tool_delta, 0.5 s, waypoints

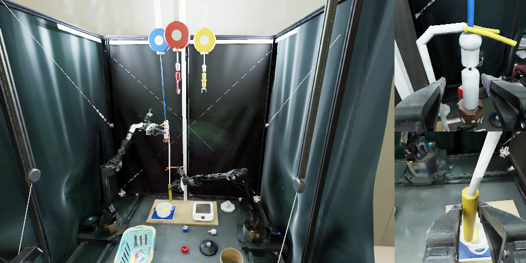R -193 781 1204, -95 31 2, 4 6 100, 18. L -210 365 1238, 98 4 -17, -17 0 -99, 49. Camera 1026, 0 28 96, 100 -1 0

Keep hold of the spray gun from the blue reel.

R500500500500500501482 L503506504499500500451
